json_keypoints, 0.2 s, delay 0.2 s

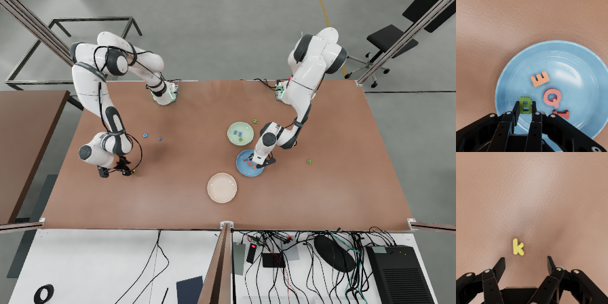R 615 -664 43, -2 -1 -100, -87 -49 3, 74. L 546 215 34, -1 -2 -100, 36 -93 2, 24. Camera 854 30 1051, -33 -1 -94, 0 100 -1
{"right": {"points": [617.9, -662.5, 162.5, 655.9, -641.0, 41.2, 574.2, -687.1, 43.8]}, "left": {"points": [547.5, 217.6, 154.4, 553.7, 194.4, 34.8, 537.7, 235.3, 34.1]}}

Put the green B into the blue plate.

{"right": {"points": [633.8, -666.7, 142.3, 674.6, -643.7, 22.3, 592.5, -688.8, 22.2]}, "left": {"points": [555.6, 213.1, 146.3, 559.3, 204.0, 26.3, 552.2, 222.8, 26.3]}}
